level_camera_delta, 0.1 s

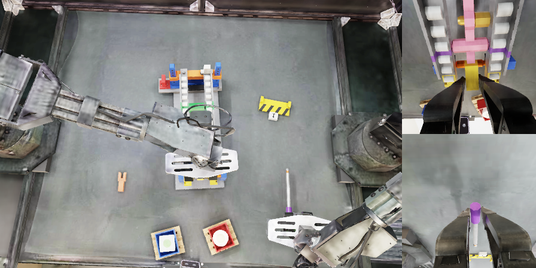R 225 733 15, 4 97 24, -100 2 5, 12. L 8 699 110, 0 100 -6, 100 1 5, 16. Camera 784, 1 96 29, 100 -1 0

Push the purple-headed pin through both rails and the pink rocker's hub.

R500500500500500500488 L498504496505501500484
